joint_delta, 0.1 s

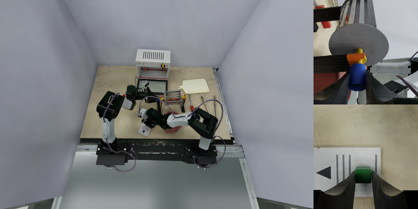R joints 63 106 51 8 -3 -4, 189 77 27, 26 65 -72, 92 -39 -1, 22. L joints -21 117 49 69 63 -82, 322 1 158, 11 -99 0, -14 -1 99, 23. Camera -156 20 979, 47 -1 -88, 1 -100 2

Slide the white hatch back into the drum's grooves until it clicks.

R494413553366505502478 L500500500500500500477
